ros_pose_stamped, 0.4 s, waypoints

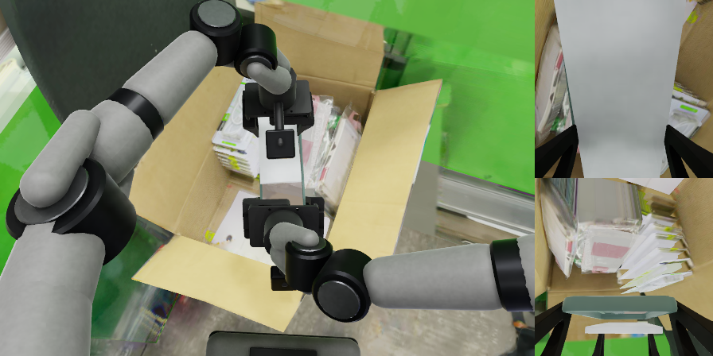R 379 17 304, 68 3 -73, -5 100 -1, 76. L 509 30 323, -7 -1 -100, -9 100 0, 68. Camera 154 15 936, 39 4 -92, 5 -100 -3
right_pose: {position: {x: 0.3794, y: 0.0168, z: 0.3042}, orientation: {x: -0.027, y: 0.930, z: 0.007, w: 0.366}}
right_gripper: {position: 0.0764}
left_pose: {position: {x: 0.5089, y: 0.0303, z: 0.3233}, orientation: {x: 0.044, y: -0.998, z: 0.002, w: 0.037}}
left_gripper: {position: 0.0676}

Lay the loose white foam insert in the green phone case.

right_pose: {position: {x: 0.3815, y: 0.0239, z: 0.3015}, orientation: {x: -0.035, y: 0.932, z: 0.010, w: 0.361}}
right_gripper: {position: 0.0651}
left_pose: {position: {x: 0.5096, y: 0.0303, z: 0.3249}, orientation: {x: 0.044, y: -0.998, z: -0.001, w: 0.033}}
left_gripper: {position: 0.0633}
